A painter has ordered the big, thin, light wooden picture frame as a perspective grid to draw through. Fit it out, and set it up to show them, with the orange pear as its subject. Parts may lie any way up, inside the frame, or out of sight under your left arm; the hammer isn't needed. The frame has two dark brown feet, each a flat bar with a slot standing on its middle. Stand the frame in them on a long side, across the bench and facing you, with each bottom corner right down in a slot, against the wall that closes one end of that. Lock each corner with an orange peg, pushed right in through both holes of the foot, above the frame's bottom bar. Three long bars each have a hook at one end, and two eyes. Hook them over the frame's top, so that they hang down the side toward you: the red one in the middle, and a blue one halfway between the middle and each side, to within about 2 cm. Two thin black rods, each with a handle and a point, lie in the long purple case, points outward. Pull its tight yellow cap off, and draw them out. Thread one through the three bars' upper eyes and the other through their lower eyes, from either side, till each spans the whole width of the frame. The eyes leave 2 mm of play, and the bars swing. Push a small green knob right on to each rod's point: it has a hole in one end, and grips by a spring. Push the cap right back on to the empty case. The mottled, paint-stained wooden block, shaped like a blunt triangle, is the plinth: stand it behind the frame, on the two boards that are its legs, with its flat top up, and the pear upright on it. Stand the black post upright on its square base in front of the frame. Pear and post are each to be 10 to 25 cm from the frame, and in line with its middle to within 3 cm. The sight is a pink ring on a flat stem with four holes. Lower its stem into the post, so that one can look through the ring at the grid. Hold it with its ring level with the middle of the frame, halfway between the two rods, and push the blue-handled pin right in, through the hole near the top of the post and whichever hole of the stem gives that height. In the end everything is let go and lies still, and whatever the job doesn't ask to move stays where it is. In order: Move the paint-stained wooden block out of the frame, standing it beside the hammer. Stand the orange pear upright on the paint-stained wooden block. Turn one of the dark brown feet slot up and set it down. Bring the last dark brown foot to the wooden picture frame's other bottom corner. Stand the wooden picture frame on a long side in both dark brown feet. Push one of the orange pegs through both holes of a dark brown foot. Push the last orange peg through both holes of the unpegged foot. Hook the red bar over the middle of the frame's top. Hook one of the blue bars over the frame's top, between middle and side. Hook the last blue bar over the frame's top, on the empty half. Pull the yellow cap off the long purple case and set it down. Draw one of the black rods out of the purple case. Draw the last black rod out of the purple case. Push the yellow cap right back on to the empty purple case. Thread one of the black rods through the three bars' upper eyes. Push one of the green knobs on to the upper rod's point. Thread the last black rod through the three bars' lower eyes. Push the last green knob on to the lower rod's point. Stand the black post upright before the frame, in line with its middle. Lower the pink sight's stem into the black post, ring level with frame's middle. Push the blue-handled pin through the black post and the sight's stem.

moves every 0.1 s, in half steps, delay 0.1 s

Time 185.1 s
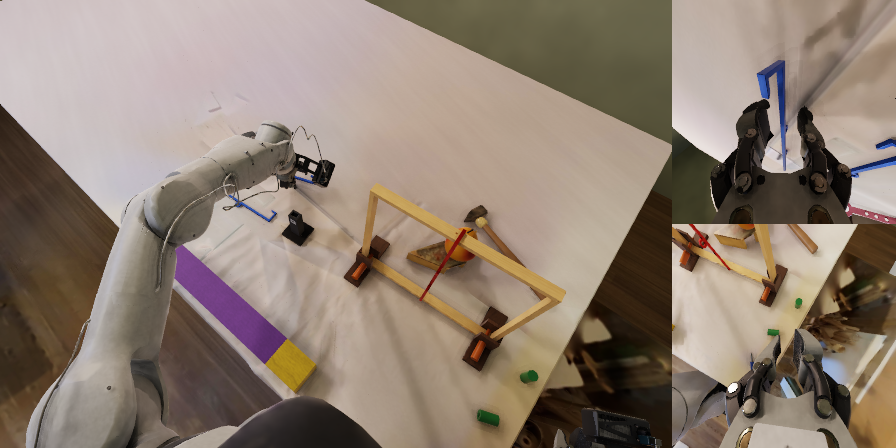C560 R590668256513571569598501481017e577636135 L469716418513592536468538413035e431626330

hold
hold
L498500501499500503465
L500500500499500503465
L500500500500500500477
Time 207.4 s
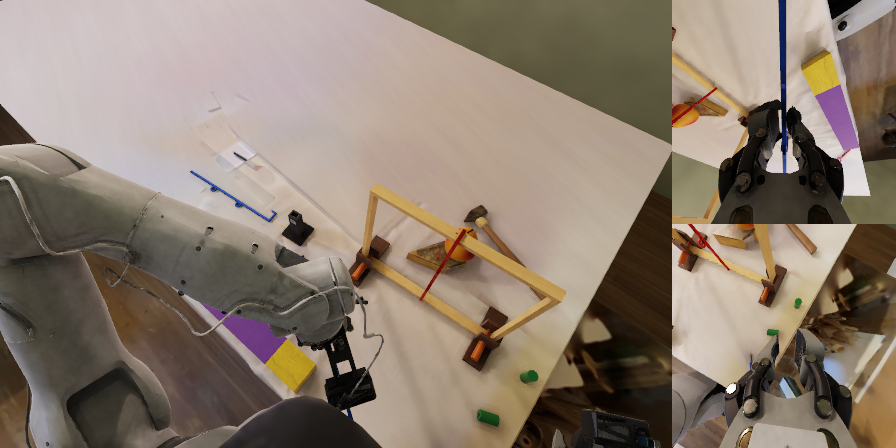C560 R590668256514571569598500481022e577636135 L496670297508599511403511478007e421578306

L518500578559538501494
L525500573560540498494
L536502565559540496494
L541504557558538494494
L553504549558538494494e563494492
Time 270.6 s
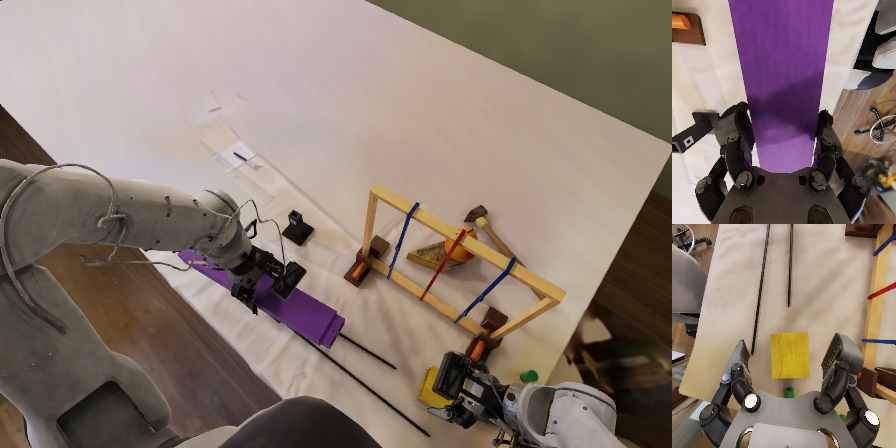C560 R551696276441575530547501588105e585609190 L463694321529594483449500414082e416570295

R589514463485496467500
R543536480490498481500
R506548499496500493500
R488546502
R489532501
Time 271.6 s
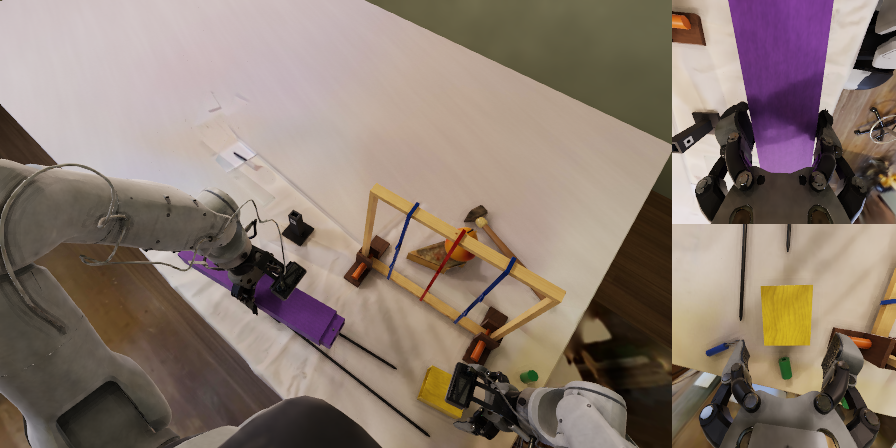C560 R563706272455586522545501589105e584608192 L463694321529594483449500414082e416570295

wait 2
R496512502
R492526502
R488536502
R484540504
R487534505
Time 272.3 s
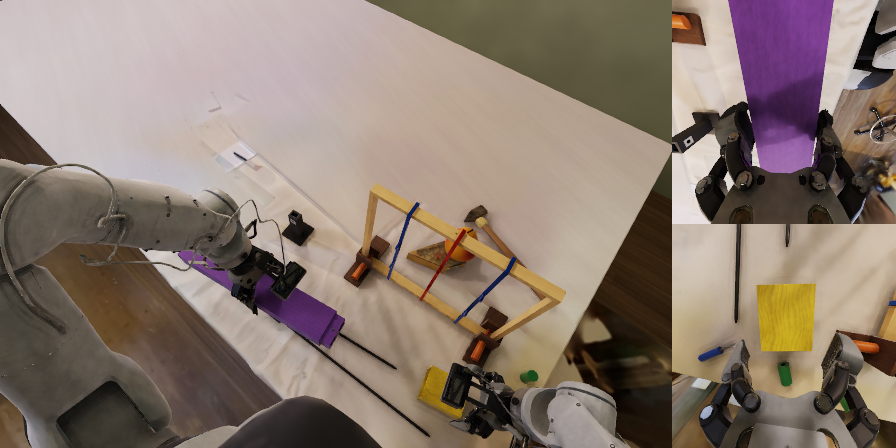C560 R561711273455587522545500589105e584609195 L463694321529594483449500414082e416570295

R488528502e495504521
R490520503e494498519
R495518498
R498510501
R497506499
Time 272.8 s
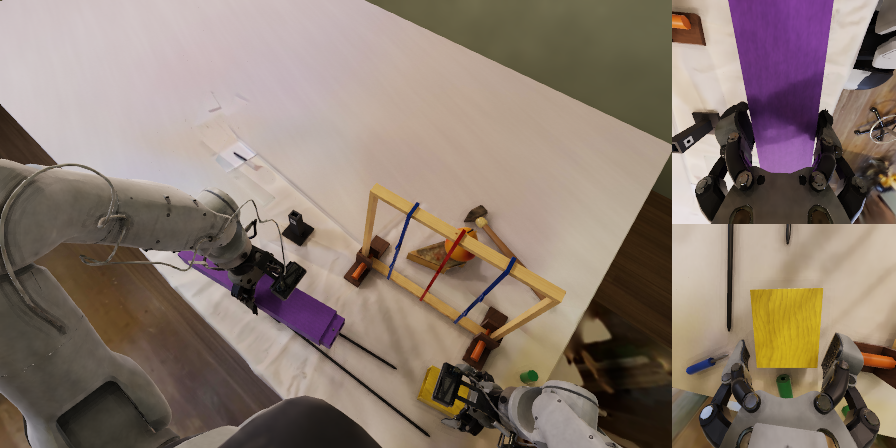C560 R559716273455587522545500590105e584611198 L463694321529594483449500414082e416570295

hold
hold
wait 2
R499502498500500500460
R499500498502500499460
R499500498500500500460
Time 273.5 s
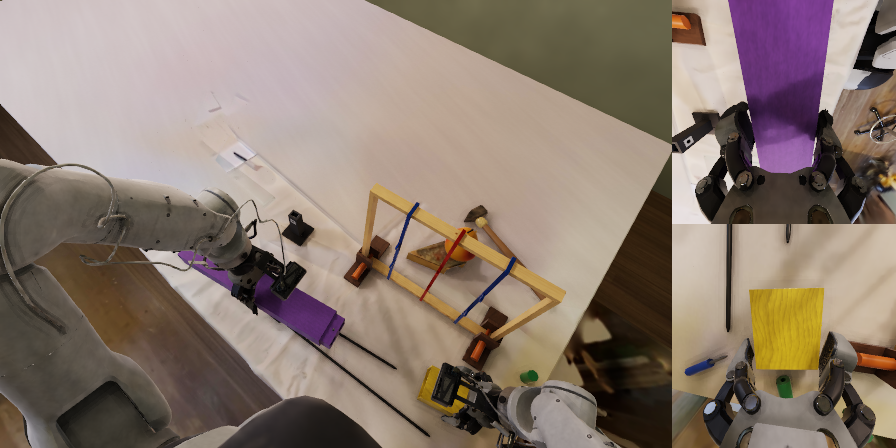C560 R559716273455587522545500589085e584611198 L463694321529594483449500414082e416570295

R500500500500500500460
R503500501500500500460
R503500501502500499460
R501482502
R500462500
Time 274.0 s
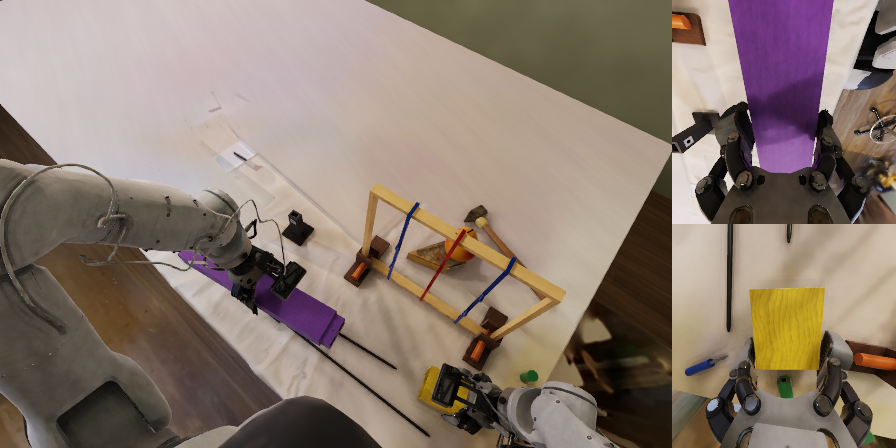C560 R559716273455587522545500590085e583609198 L463694321529594483449500414082e416570295

R484430508
R469412514
R427422529501502497490
R395440541501504497490
R376460540501502497490
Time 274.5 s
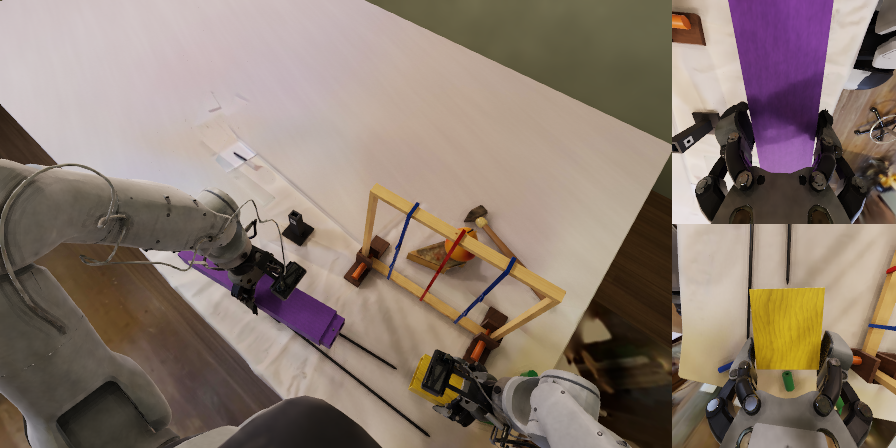C560 R549701277456587523548500588085e579600198 L463694321529594483449500414082e416570295

R381468540501502497490e463474542
R392478536500502500490e471490540
R401482536
R423492529
R438494528
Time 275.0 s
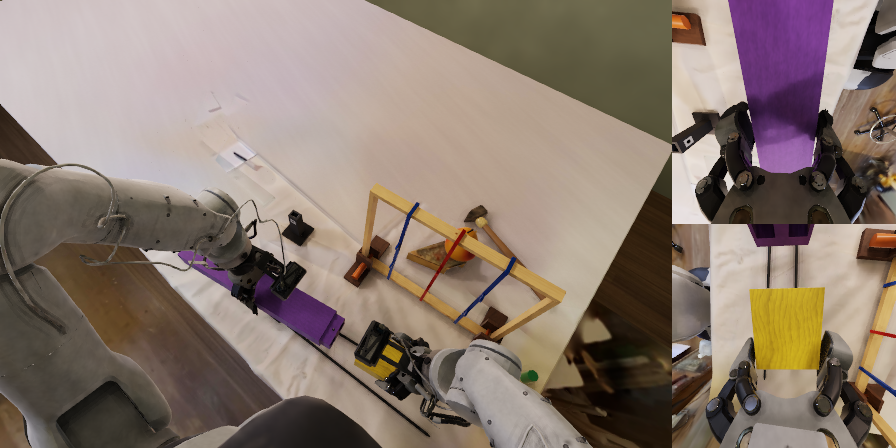C560 R521694287457587525550500586085e569594209 L463694321529594483449500414082e416570295

R458496524
R470498516e495508516
R484498508e503508505
R491498505
R499498503
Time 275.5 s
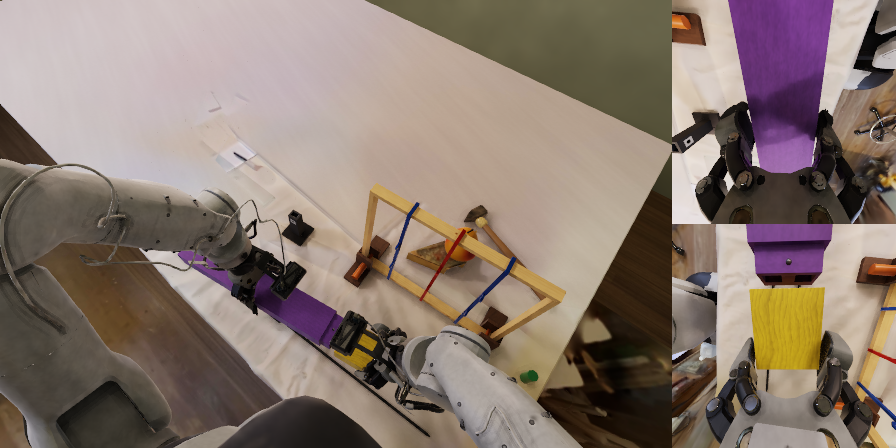C560 R515694291457587525550500587085e566594215 L463694321529594483449500414082e416570295

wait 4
R491498505502502499490
R485498510
R480498508
R483498511
R483500511
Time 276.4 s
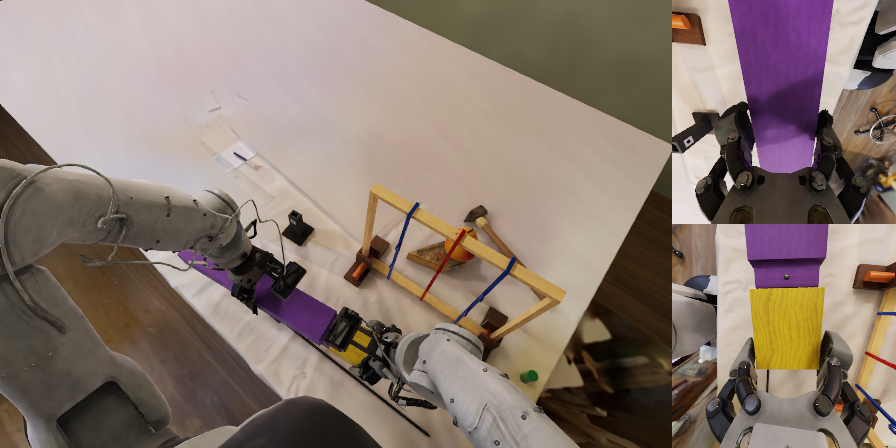C560 R512694292458587526551499586085e565594216 L463694321529594483449500414082e416570295

R481500512
R477498512
R479498511
R482498509
R484498508
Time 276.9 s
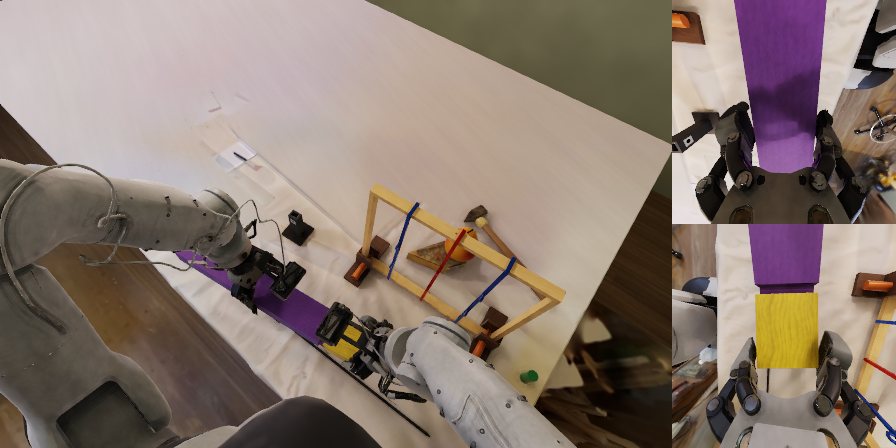C560 R508694295458587526551499586084e563595219 L462694322529594483449500414081e416570295

R488498506
R488498504
R492498502
R494498501
R494498501
